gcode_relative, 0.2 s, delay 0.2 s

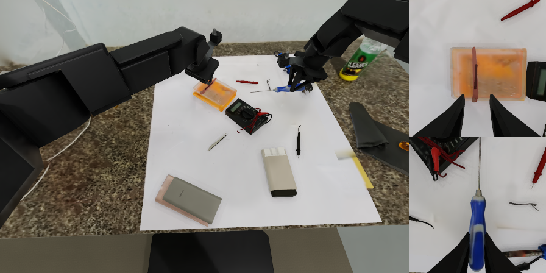R 652 -258 84, -2 20 -98, 100 9 0, 17. L 681 24 90, 30 -23 -93, -60 -80 0, 31. Base. Camera 219 26 516, 50 0 -87, 0 -100 0

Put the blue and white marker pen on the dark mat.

T1 G91 G1 X-1.0 Y-2.0 Z1.0 A-0.5 B0.0 C-0.1 S2.1
T2 G91 G1 X-2.3 Y1.3 Z2.9 A0.1 B-0.1 C0.5 S32.2
